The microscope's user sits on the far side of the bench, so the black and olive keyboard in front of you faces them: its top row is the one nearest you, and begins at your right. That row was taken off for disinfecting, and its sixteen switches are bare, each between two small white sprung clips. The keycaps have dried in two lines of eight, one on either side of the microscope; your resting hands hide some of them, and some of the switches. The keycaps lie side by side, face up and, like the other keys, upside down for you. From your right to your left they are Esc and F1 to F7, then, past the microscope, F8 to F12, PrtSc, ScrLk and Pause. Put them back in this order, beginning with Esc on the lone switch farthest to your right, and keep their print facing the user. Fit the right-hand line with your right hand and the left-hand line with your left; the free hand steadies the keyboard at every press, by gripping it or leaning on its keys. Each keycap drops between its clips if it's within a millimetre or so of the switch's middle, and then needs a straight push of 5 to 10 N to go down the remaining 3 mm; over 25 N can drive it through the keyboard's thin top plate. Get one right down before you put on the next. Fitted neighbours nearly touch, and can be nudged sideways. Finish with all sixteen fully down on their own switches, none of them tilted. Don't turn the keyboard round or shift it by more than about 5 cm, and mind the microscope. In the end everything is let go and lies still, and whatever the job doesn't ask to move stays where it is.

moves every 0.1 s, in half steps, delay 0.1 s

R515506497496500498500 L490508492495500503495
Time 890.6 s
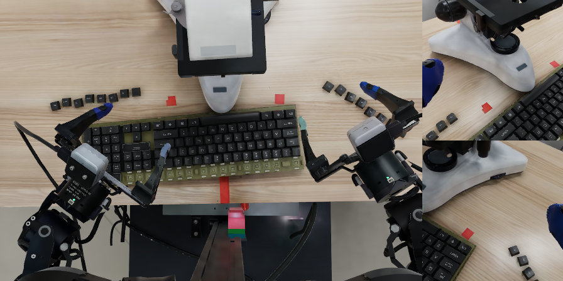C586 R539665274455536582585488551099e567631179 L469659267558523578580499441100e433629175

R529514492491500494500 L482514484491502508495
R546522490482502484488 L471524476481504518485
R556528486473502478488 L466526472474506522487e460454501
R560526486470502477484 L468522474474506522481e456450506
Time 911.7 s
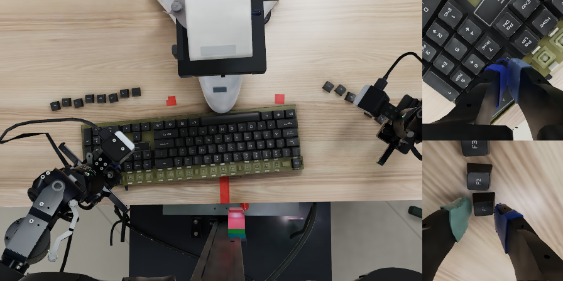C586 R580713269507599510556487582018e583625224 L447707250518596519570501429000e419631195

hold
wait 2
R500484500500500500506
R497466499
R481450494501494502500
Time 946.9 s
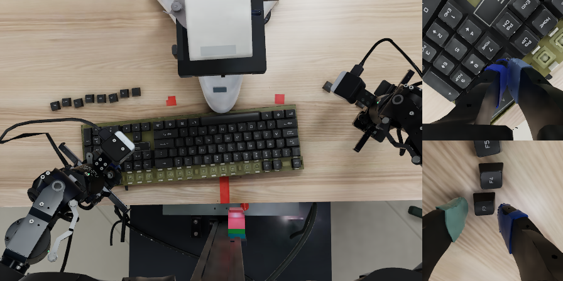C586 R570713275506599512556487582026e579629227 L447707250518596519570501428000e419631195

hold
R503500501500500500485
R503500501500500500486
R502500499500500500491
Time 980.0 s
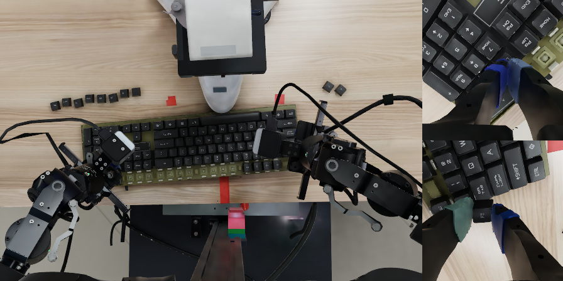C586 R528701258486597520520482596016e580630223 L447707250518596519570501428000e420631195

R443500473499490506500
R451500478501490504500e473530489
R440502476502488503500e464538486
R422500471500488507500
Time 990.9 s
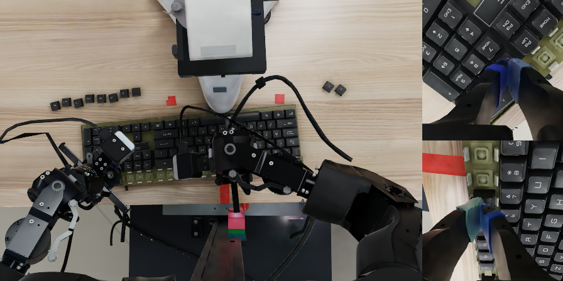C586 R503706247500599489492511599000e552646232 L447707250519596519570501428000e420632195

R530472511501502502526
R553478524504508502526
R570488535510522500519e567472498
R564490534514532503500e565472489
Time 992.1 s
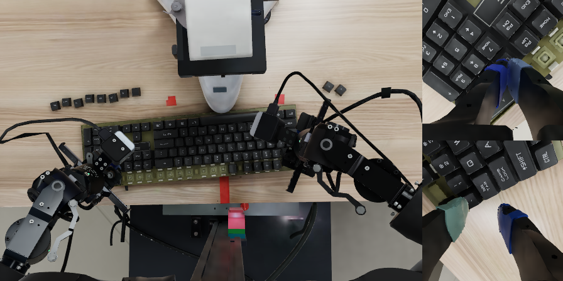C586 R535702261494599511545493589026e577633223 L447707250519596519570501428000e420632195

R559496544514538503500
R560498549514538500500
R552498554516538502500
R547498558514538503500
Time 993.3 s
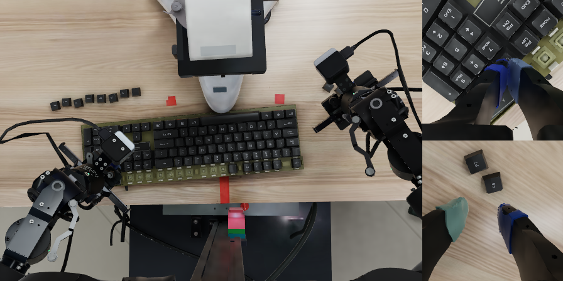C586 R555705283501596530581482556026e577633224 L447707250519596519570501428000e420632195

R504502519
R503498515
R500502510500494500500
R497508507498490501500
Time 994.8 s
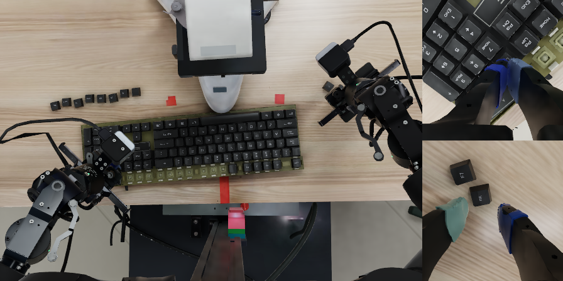C586 R556708287499596528577484561026e575634227 L447707250519596519570501428000e420632195

hold
hold
hold
R502508499497492499500
R502518499493482500500
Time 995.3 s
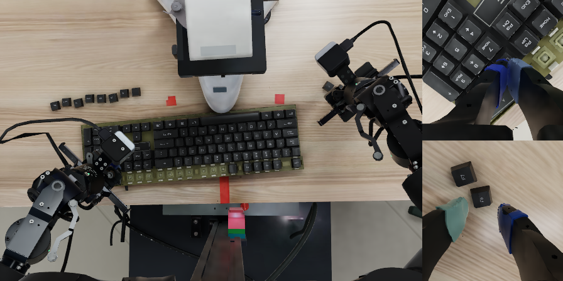C586 R556709287498596527577484562026e575634227 L447707250519596519570501428000e420632195

R503522498493482500500
R504520499493484500500
R502514499494490499500
R500510500
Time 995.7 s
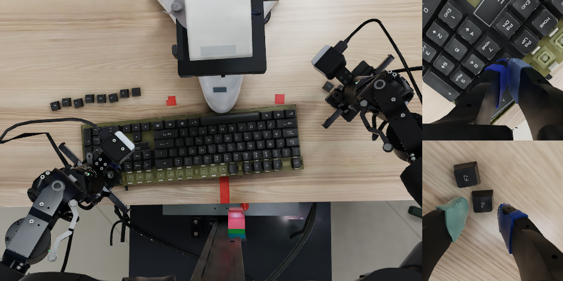C586 R556712287495597522569487572026e573634230 L447707250519596519570501428000e420632195

R499506498
hold
R502502499500498500486
R502502499500498500486
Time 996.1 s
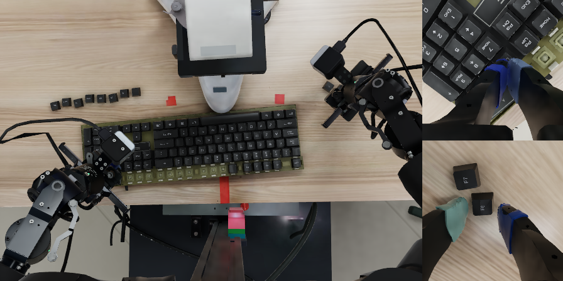C586 R556713287495597522568487572023e573635230 L447707250519596519570501428000e420632195

R502502499500500500491
hold
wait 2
R502484499500500500506
R501466497
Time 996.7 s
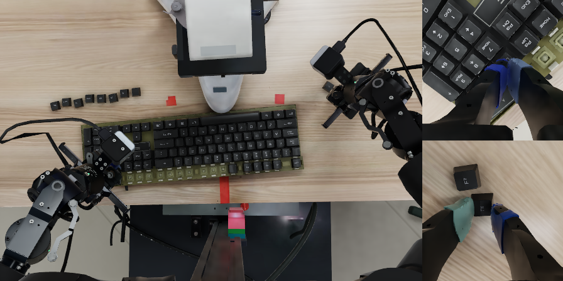C586 R556712286495598521567488573015e574634230 L447707250519596519570501428000e420632195

R489448483501494502500
R479440469504490502500
R466458450504482502500
R459476440504478502500
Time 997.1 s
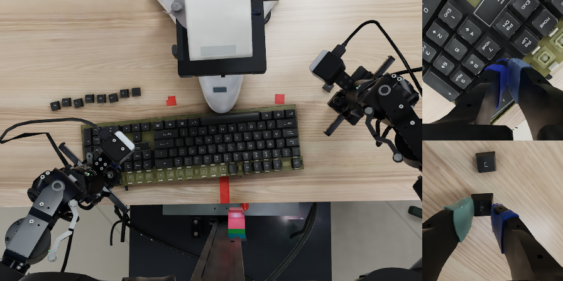C586 R553703281493597522562487577015e579631226 L447707250519596519570501428000e420632195

R458488434502478503500
R472492456501486502500
R467494459501486502500
R456494457504482502500
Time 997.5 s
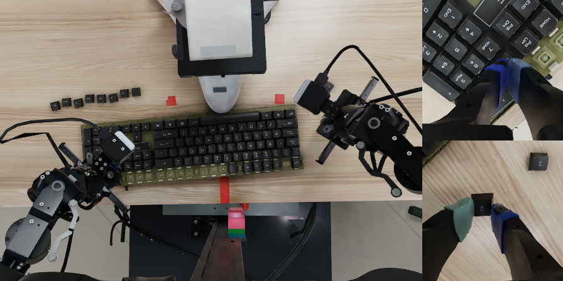C586 R547702272490597522554486583015e582628221 L447707250519596519570501428000e420632195

R443498442502476503500
R460498459501484504500
R456498467501484504500
R446496471503482501500
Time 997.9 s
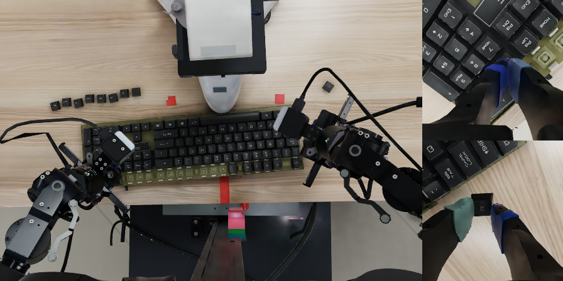C586 R538701264486596523542485589015e581629218 L447707250519596519570501428000e420632195

R429498459502478503500e480528489
R442498472502484506500e483524490
R446498474501486504500
R439496481504482502500
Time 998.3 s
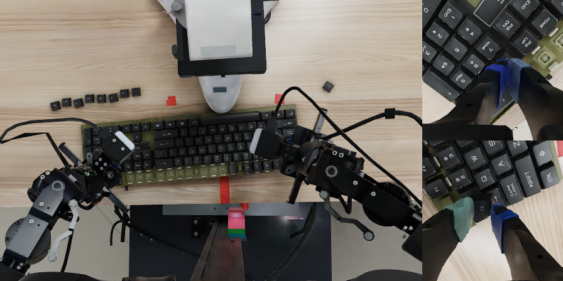C586 R529702258483596522532485593015e579633217 L447707250519596519570501428000e420632195

R417494474502478506500
R442496482501484504500
R445496484502484503500
R439496481504480502500
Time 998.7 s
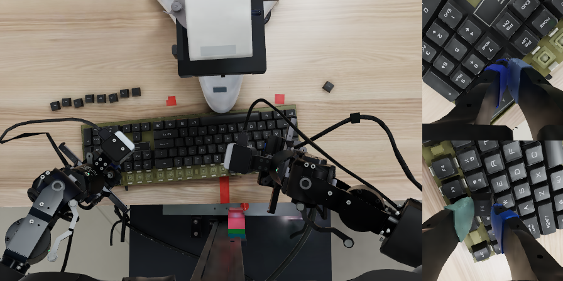C586 R517702254479596521521484596015e574638218 L447707250519596519570501428000e420632195

R425496476503478505500
R448496484502486503500
R458498488501494502500
R464500490
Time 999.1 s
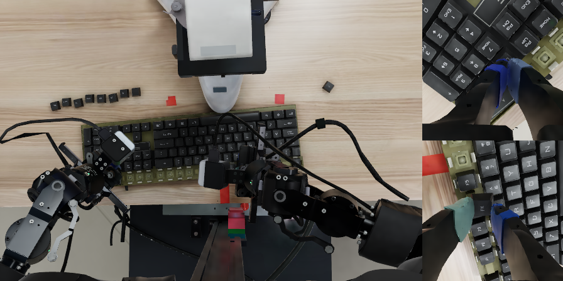C586 R506701250475595520510482598015e568642220 L447707250519596519570501428000e420632195

R460498488
R470500491
R477500494e479514487
R481500494500498500500e483512485
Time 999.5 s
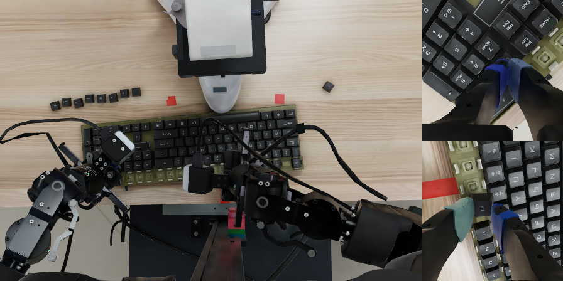C586 R499702248475595520509481598015e563645220 L447707250519596519570501428000e420632195

R487500495
R496504501494496499500
R499510503489492495500
R501512504488490493500
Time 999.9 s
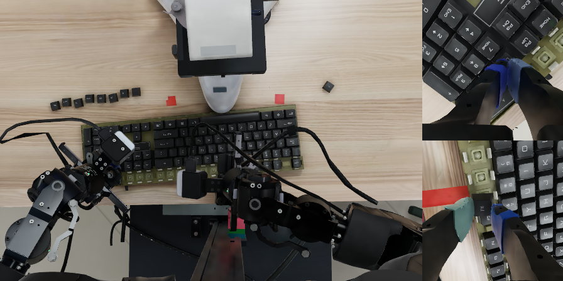C586 R498703246475596516505485599015e561646219 L447707250519596519570501428000e420632195

R498508508491490494500
R500504507495496496500
R498498508
R499498506
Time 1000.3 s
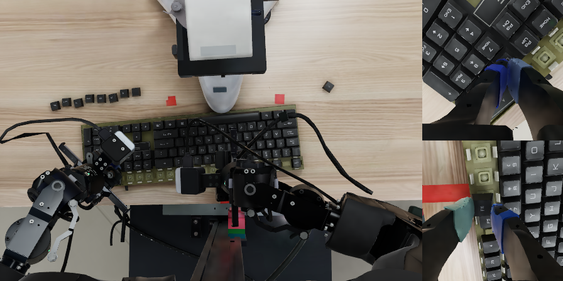C586 R498705246478597509499491600015e559647222 L447707250519596519570501428000e420632195

R497496507
R496496505
R496496505
R498498504
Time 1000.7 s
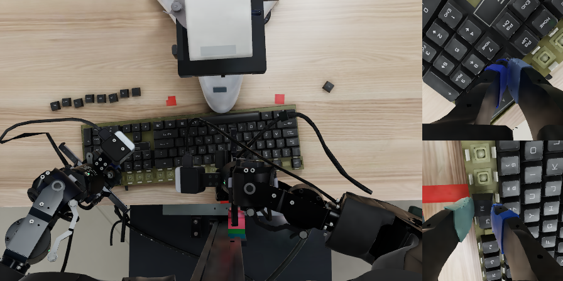C586 R498705247478597509500491600015e559647222 L447707250519596519570501428000e420632195

hold
hold
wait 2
R500500500497498499500
R497500499496496498500
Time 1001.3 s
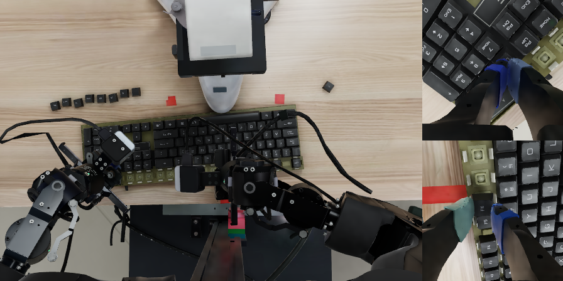C586 R498704247478597509500491600015e559647222 L447707250519596519570501428000e420632195

R497502502
R497502499497498499500
R502506499496496498500
R502506499495494496500
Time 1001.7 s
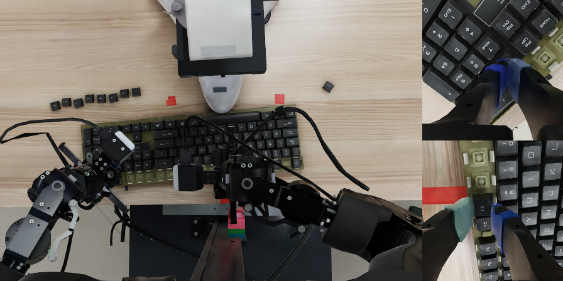C586 R497705247479597506498493600015e558647223 L447707250519596519570501428000e420632195

R502506499495496496500 L498502497
R499504498 L498504494
R501504497496496498500 L497504492
R501504497496496498500 L496506491
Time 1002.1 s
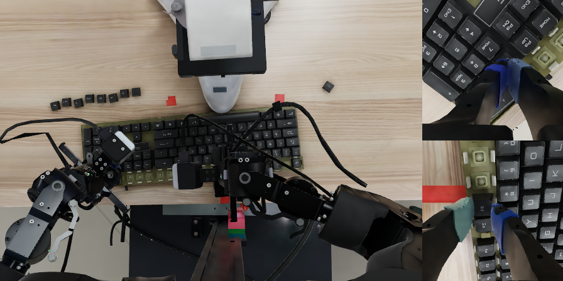C586 R497705247480598503495496600015e557647224 L447707250519596519570501428000e420631195

R502504499 L495506489
R499506498 L495506486
R499504498 L497506488
R499504498 L495506489
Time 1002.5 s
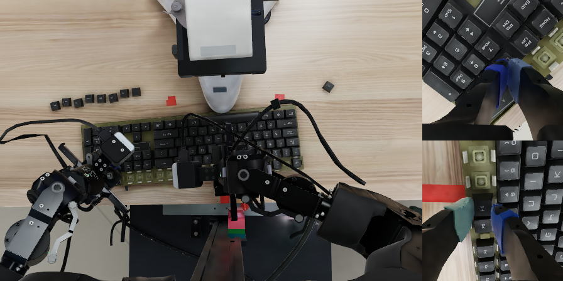C586 R498706247481598502495497600015e556647224 L447707250519596520570501428000e420631195

R500502500498498501514 L495506489
R502502499498498501505e504496509 L495506489
L495506489
R503502498 L495506489
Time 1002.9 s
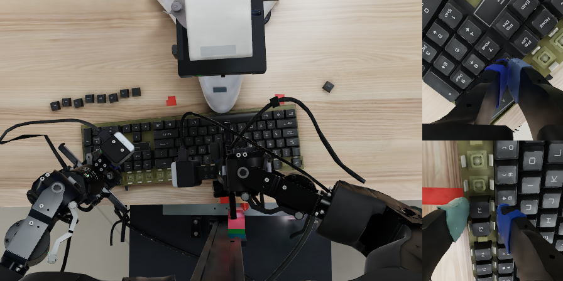C586 R497706248480598502494497600023e556647225 L447707250519596520570501428000e420631195

R505504497 L495506489
R503502498 L495506489
L495506489
R500496500 L496506491
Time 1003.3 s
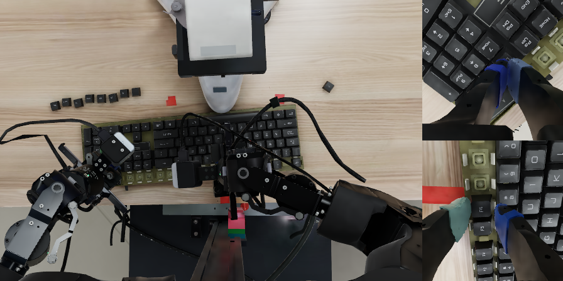C586 R497706247480598502494497600021e557647225 L447707250519596520570501428000e420631195

R500492500 L498504494
R499488503 L498502497
R499484503 L500500500
R498486504
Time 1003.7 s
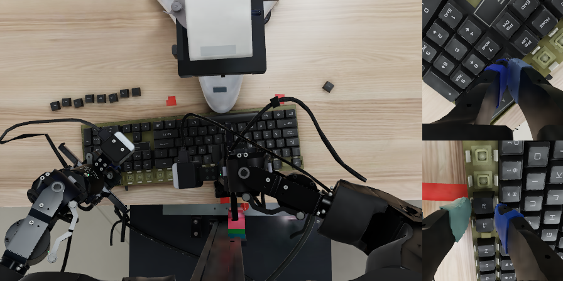C586 R498705247481598501494498600021e557647226 L447707250519596519570501428000e420631195

R498492504
R499494506
R499496506
R499496506
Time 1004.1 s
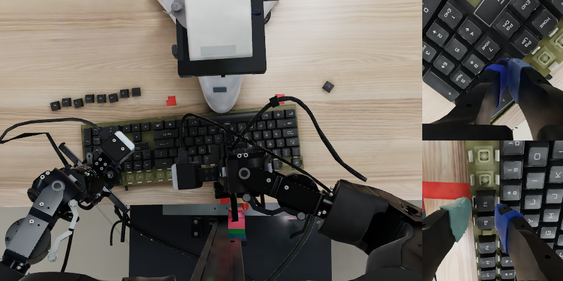C586 R497704247481598501493498600021e557646226 L447707250519596519570501428000e420632195

R499496506
hold
hold
hold
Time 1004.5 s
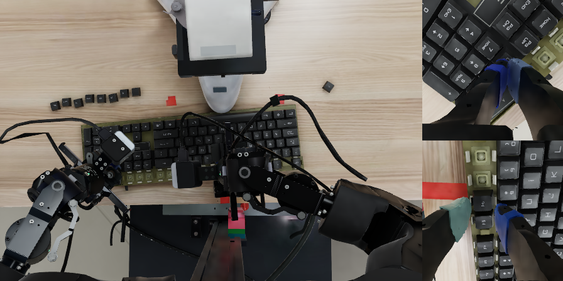C586 R497704247481598501494498600021e557646226 L447707250519596519570501428000e420632195

hold
R501502497496500491480 L498502497
R501502497494500480480 L498504494
R491502497491500477492 L497504492
R491502494490500478500 L496506491
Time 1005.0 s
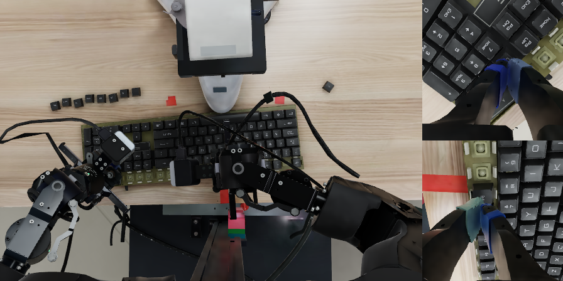C586 R498704247492600498495502600000e553647228 L447707250519596519570501428000e420631195

R495506496493498486500 L495506489
R495506496494496495500 L495506489
R498508497495494496500 L497506488
R495508496495492496500e493492522 L497506488
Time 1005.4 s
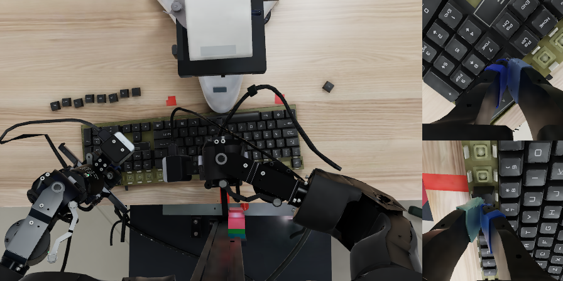C586 R498705247498600494495506600000e548648230 L447707250519596520570501428000e420631195

R498508494496494498500e496492519 L495506489
R502508496 L495506489
R503510493 L495506489
R506512491 L495506489
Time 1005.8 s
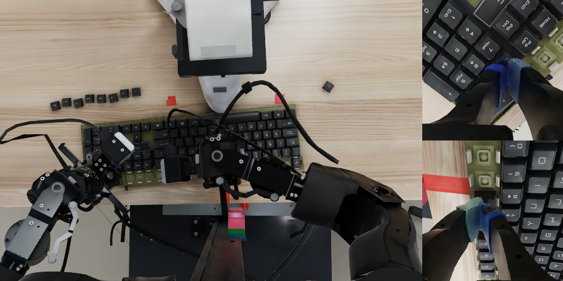C586 R497706247498600492491508599000e548647232 L447707250519596520570501428000e420631195

R509512492 L495506489
R510512490 L497506488
R509512489 L495506489
R509512489 L495506489
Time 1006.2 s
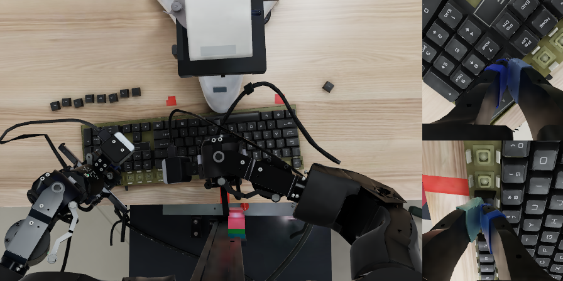C586 R498706247498600492491508599000e549647232 L447707250519596520570501428000e420631195

R509510489 L495506489
R510510490 L495506489
R507508493 L497506492
R504504495 L498504494
R499502496 L499502498
R497502499 L500500500
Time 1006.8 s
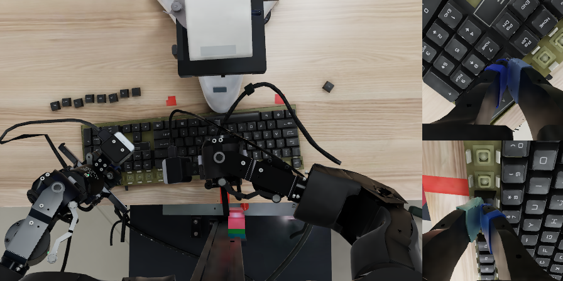C586 R498706247498600492491508599000e549647232 L447707250519596520570501428000e420631195

hold
R501504497
R499502496
R499502496
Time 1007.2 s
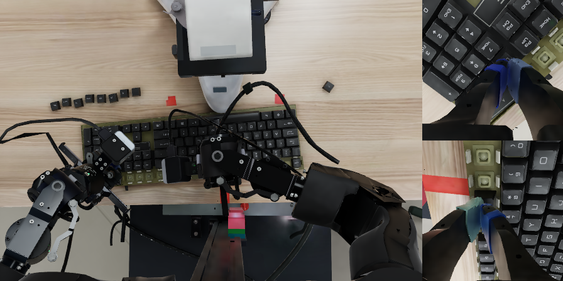C586 R498706247499600492492508599000e548647232 L447707250518596519570501428000e420632195

R499502496
R499502498
hold
hold
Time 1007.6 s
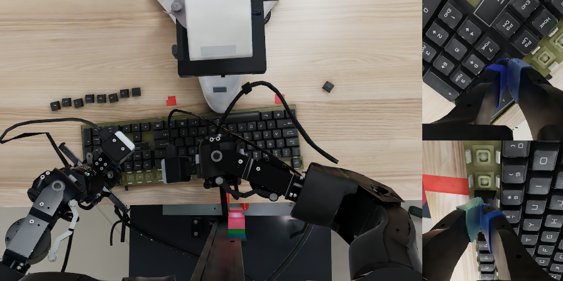C586 R498706247499600492492508599000e548647232 L447707250518596519570501428000e420632195

hold
R504488499
R508472502
R535472512501504502526
R557480527505510504526
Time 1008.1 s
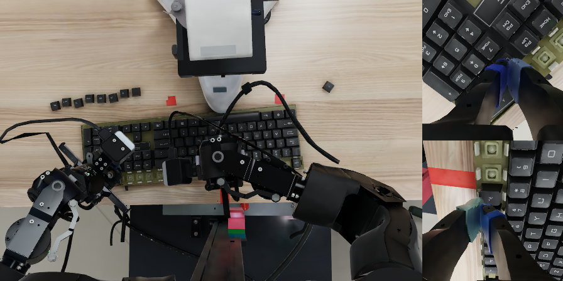C586 R500703246499600490491510599007e551646232 L447707250518596519570501428000e420632195

R574490534511522502519
R569492530513530505500e572476485
R545494516509522506500e549480491
R548494518509522503500
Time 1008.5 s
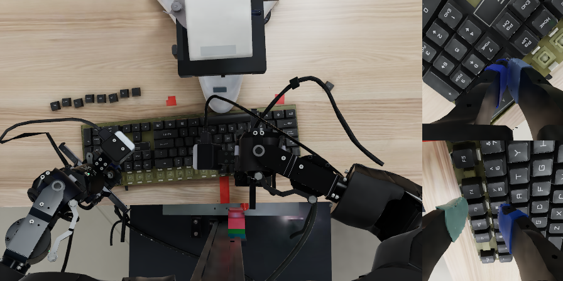C586 R512703251498600497505503600026e561643230 L447707250518596519570501428000e420632195

R552492523512528507500
R551496521509524503500
R551496521509524503500
R550494524513528508500
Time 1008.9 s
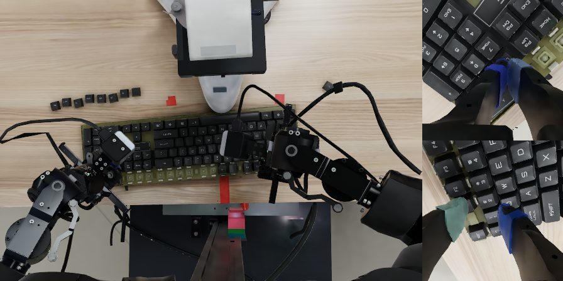C586 R522702255494600504523498597026e571638226 L447707250518596519570501428000e420632195

R551496521511522502500
R549496525511522502500
R549494532512528507500
R550494527508524502500
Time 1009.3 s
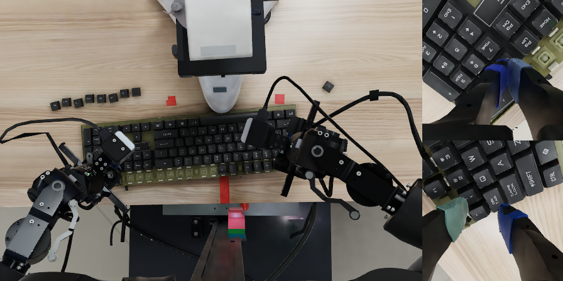C586 R530702259493599512537492593026e576635223 L447707250518596519570501428000e420632195

R545496530509524503500
R547498541512530507500
R547498533510524500500
R538498542511524502500
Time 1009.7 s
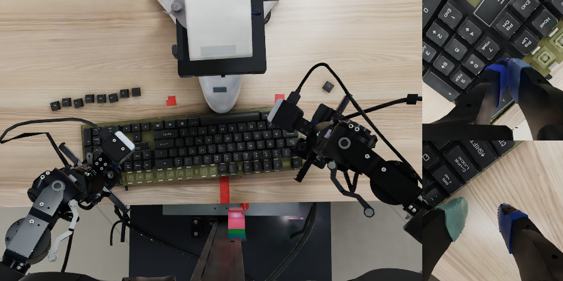C586 R540702266493598519553487584026e579632220 L447707250518596519570501428000e420632195

R531498556513530505500
R528498549511524502500
R518498551509522503500
R511500558512526507500
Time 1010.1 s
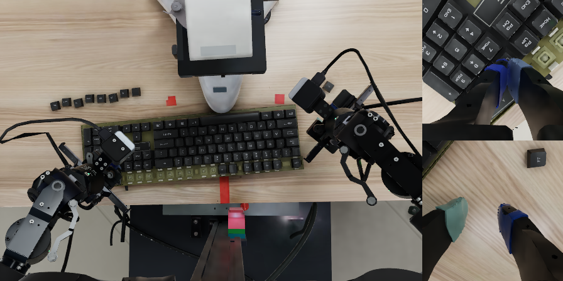C586 R546703273496596526566483573026e579632221 L447707250518596519570501428000e420632195

R512496557512524507500
R509502545505512504500
R505508540e480518514
R504508538e480516514
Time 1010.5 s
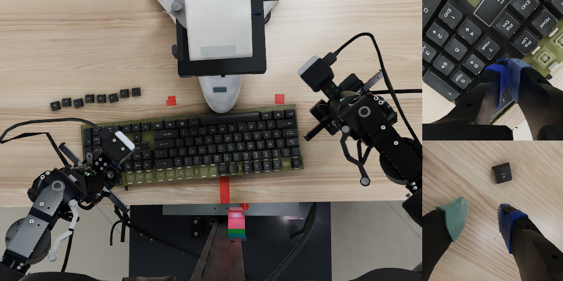C586 R549704282497595531574481564026e577634223 L447707250518596519570501428000e420632195

R506506530504504502500
R505502525
R502500521
R498498518
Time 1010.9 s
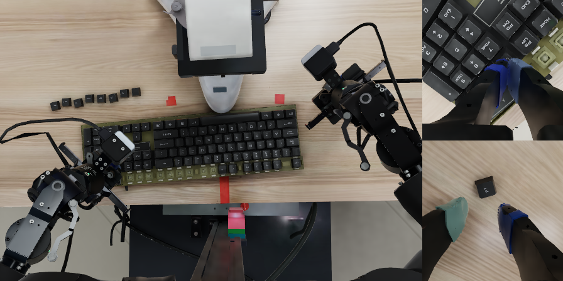C586 R550706287497595532576481563026e574636226 L447707250518596519570501428000e420632195

R498502511500494500500
R496508508497488502500
R496510505497486502500
R497508502497490499500
